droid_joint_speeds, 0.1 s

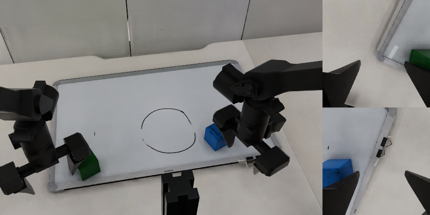R joints 26 98 56 -50 0 93, 244 -183 43, -3 -1 -100, -92 -38 3, 86. L joints -10 103 51 -41 0 -34, 260 257 33, -5 2 -100, 41 -91 -3, 86. Camera -163 79 709, 66 -11 -74, -16 -99 0

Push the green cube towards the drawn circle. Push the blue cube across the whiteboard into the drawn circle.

[-0.02, 0.16, 0.04, 0.11, 0.00, -0.02, 0.00, -0.15, 0.13, 0.15, -0.03, 0.02, -0.25, 0.00]
